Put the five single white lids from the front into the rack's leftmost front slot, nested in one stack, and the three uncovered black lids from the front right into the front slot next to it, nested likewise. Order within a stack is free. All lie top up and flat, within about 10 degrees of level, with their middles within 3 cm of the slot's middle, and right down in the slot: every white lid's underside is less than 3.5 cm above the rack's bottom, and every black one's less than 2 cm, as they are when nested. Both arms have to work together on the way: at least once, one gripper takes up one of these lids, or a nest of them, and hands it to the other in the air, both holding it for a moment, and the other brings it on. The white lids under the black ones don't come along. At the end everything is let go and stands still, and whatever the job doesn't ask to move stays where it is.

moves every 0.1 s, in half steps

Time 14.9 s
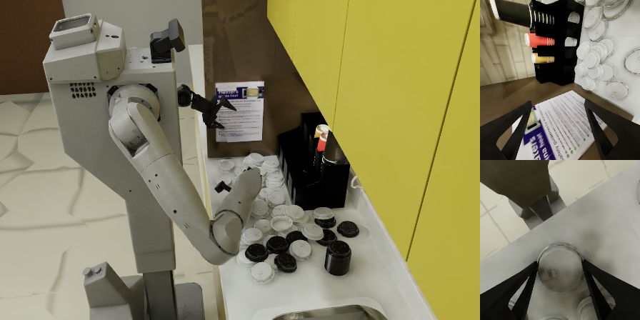C535 R491825626466593516541500591075e480759514 L490754692583555512446584492089e361756747

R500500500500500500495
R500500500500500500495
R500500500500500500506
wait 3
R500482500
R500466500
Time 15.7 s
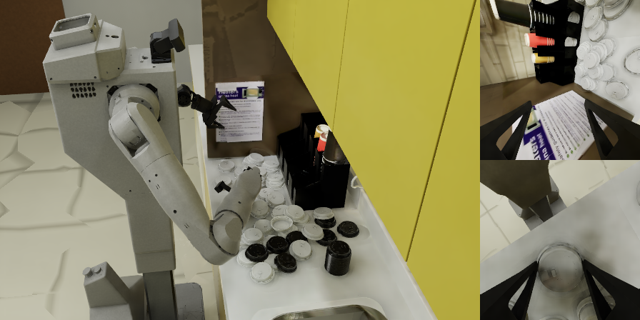C535 R490824626465592516541500591075e480759514 L490754692583555512446584492089e361756747

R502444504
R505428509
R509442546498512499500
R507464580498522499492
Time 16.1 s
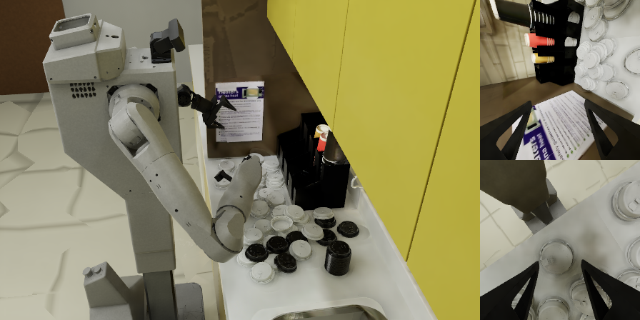C535 R492814631467593516546501589068e483758517 L490754692583555512446584492089e361756747

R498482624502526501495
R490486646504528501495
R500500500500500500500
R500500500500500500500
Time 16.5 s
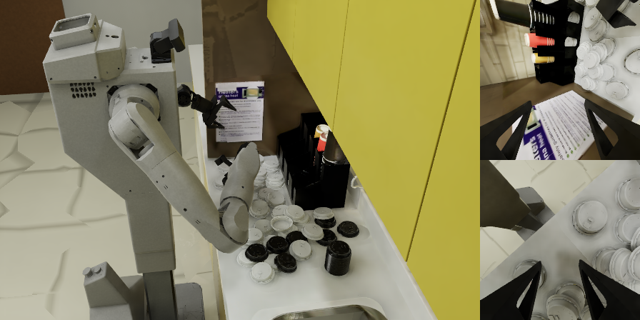C535 R490811648468592522555499584062e486764531 L490754692583555512446584492089e361756747

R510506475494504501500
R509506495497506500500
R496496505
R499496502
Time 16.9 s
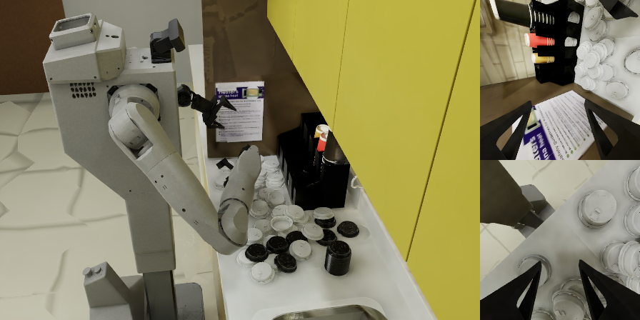C535 R491813646469593520556501583062e486763528 L490754692583555512446584492089e361756747

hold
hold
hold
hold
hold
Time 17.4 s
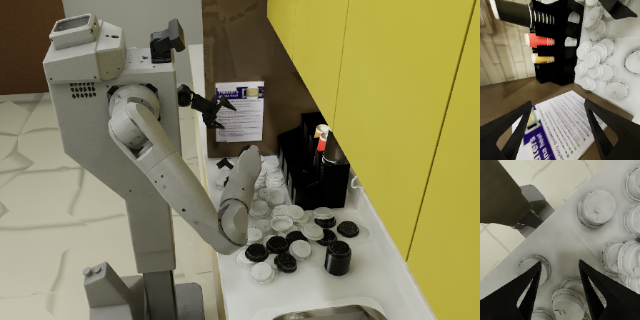C535 R492812646469593521556501583062e486763528 L490754692583555512446584492089e361756747

R498496478500498500528
R494492457500498500528
R494488428500498500516
R494488408
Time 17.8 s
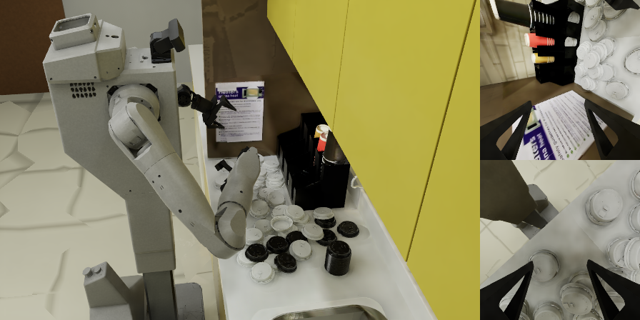C535 R490810637469593521555500583089e484761521 L490754692583555512446584492089e361756747

R494504421500498500500
R496522441
R497532472
R493532492
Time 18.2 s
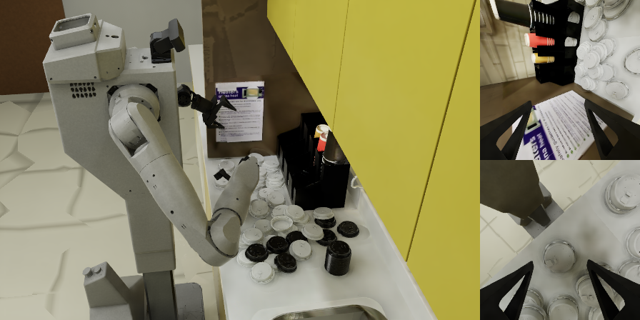C535 R490813627469593521555500583089e479757511 L490754692583555512446584492089e361756747

R497520500
R499508502
hold
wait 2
R500516503
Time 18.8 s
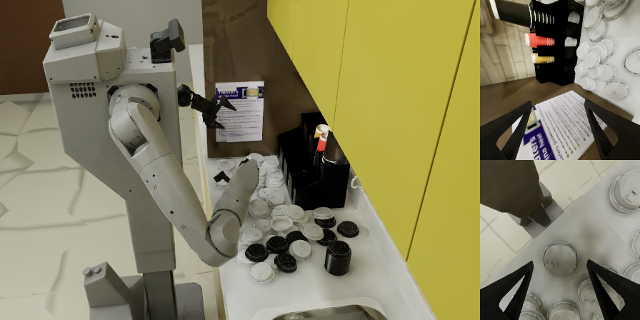C535 R489815627468592521555500583089e479758512 L490754692583555512446584492089e361756747

R500528503
R496534502
R494530501
R497518500
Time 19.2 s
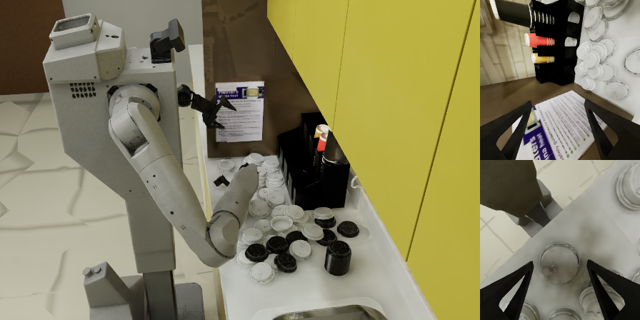C535 R489820628468593521555500584089e478760512 L490754692583555512446584492089e361756747

R497514500
R497514500
R497518500
R497518500
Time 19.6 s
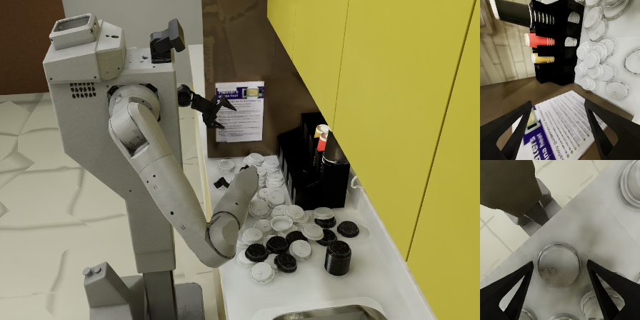C535 R490823628469593521555500584089e477760513 L490754692583555512446584492089e361756747

R497518500
R498514499
R497508497500500500495
R498504499500500500495
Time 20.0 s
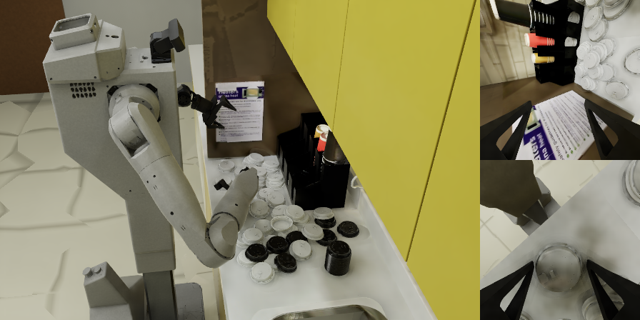C535 R490825628469593521555500583086e477761513 L490754692583555512446584492089e361756747

R498502499500500500492
R497502497499500502492
R498502499500500500492
R498502499500500500492
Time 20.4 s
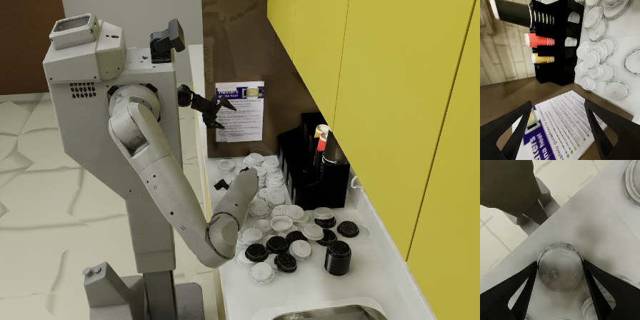C535 R490825628469593521555499583075e477761513 L490754692583555512446584492089e361756747

R498502499500500500492
R498500499499500502495
R498500499500500500495
R498500499500500500506
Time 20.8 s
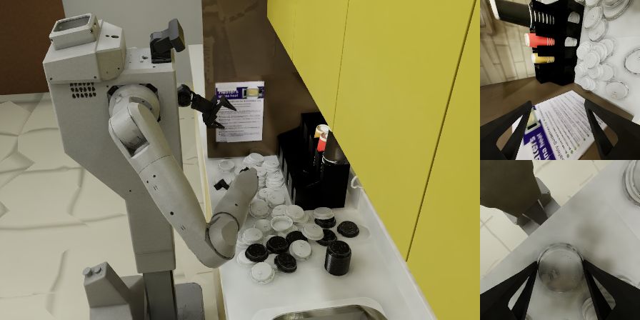C535 R490825628469593521555499583075e477761513 L490754692583555512446584492089e361756747

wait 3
R500484500
R500468500
R502444507
R507430511
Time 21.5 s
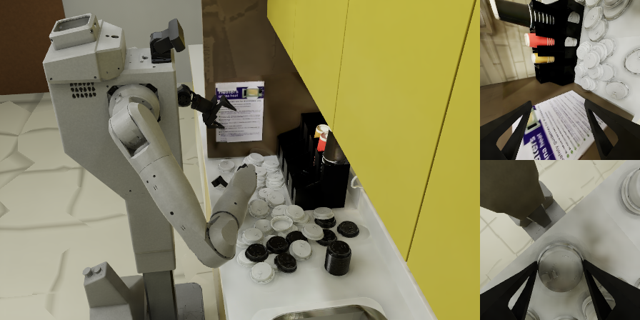C535 R487820629467592520554501584075e478761514 L490754692583555512446584492089e361756747

R514440550501506498500
R512462584501510498500
R502478625503512500500
R496482646503514500500
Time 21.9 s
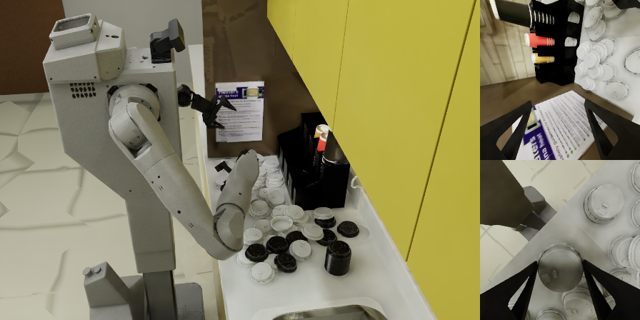C535 R489813644469592523561501579075e483763525 L490754692583555512446584492089e361756747

R496488643501514498500
R501492636501514498500e525532622
R504502616501508498500e517524606
R502518597e508520589
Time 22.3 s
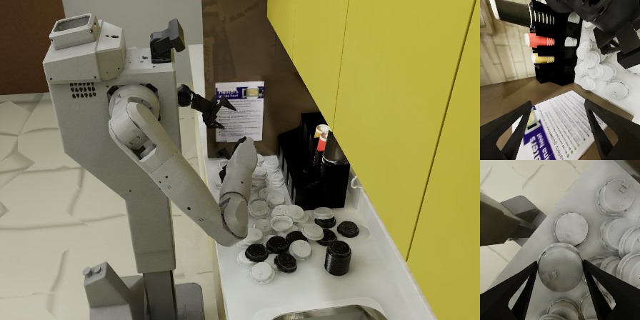C535 R488814666471592525566501575075e486769545 L490754692583555512446584492089e361756747

R501522562
R501520537
R506510515
R508502506
